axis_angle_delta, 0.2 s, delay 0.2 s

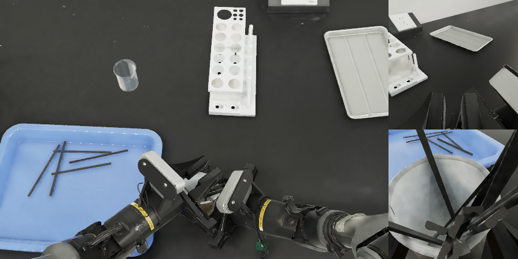R 311 22 44, 37 83 -41, 91 -41 -2, 54. L 324 15 146, 69 -68 -24, -70 -71 0, 13. Camera 5 -3 862, 48 5 -87, 4 -100 -4

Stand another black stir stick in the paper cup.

right position: 0.0 0.0 0.0; gripper: 5.4
left position: -0.6 1.6 1.1; rotation: 0.84 0.13 0.53 2.8; gripper: 1.2
